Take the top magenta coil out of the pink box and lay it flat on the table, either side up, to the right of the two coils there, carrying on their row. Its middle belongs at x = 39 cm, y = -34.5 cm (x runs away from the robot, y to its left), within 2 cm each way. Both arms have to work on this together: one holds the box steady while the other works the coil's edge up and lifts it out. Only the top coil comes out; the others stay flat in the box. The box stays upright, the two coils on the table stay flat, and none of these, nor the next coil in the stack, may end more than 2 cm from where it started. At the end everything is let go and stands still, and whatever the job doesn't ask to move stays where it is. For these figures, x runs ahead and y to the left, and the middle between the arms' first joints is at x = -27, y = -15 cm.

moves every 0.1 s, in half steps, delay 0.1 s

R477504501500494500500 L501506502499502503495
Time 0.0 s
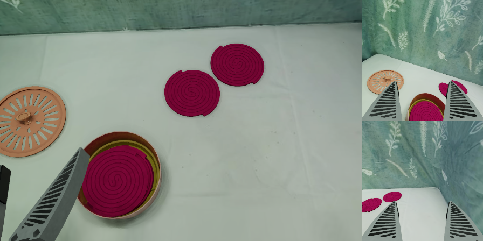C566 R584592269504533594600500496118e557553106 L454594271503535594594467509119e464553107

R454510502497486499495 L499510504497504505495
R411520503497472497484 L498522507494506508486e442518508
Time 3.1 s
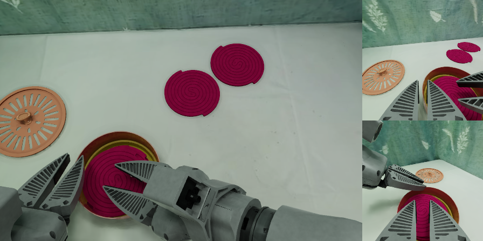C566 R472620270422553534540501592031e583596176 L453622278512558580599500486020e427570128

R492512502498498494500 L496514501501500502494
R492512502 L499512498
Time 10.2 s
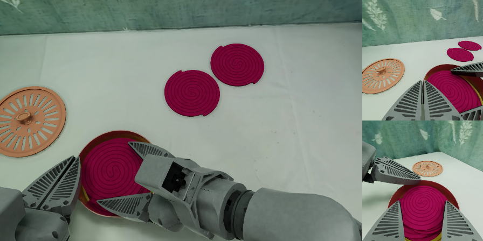C566 R471628273426559532540500592102e581596182 L453625278512558581599500486003e427570128

R500500500500500500507
hold
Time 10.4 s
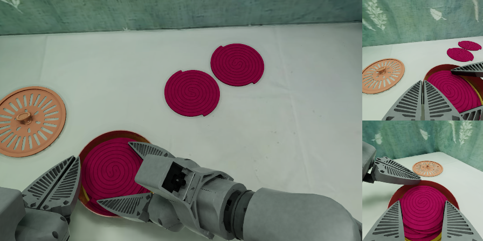C566 R471628273426559532540500592102e581596182 L453625278512558581599500486003e427570128

R504494499506500498500
R508488498513500494500
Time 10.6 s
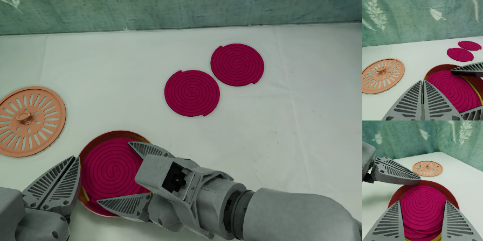C566 R472628274426559533540499592102e581596182 L453625278512558581599500486003e427570128

R509478495518498492500
R514474498519500494500
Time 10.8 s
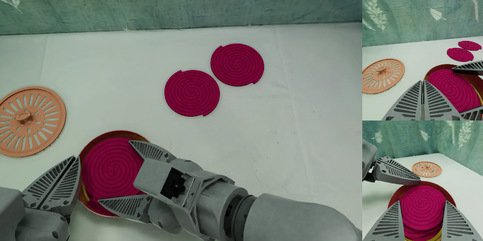C566 R472626274427558536540493592102e582595181 L453625278512558581599500486003e427570128

R520470502515500502500
R519464500511500509500
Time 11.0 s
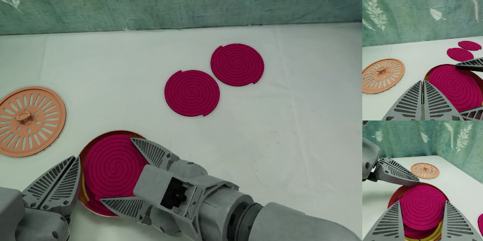C566 R474622274428556540540486591102e586595179 L453625278512558581599500486003e427570128

R521456508504498518500
R519452513497498524500
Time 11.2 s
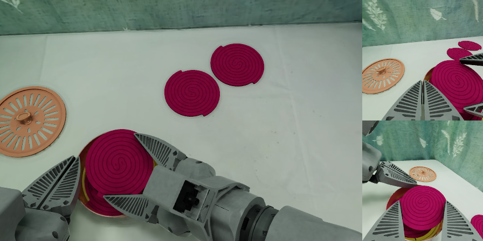C566 R476618275425551541540486590102e588595176 L453625278512558581599500486003e427570128

R511474509498498513500
R501496497
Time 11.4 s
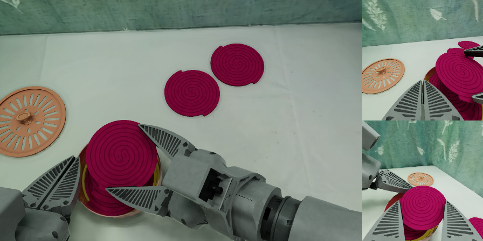C566 R478615277422547541541489591102e588594175 L453625278512558581599500486003e427570128

R496500495
R497500497
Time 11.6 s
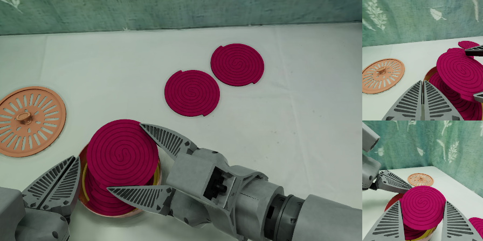C566 R478614277422547541541489591102e589594175 L453625278512558581599500486003e427570128

R497500497
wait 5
R516502512498506501509 L503500495
R535504525498512501500 L503502491
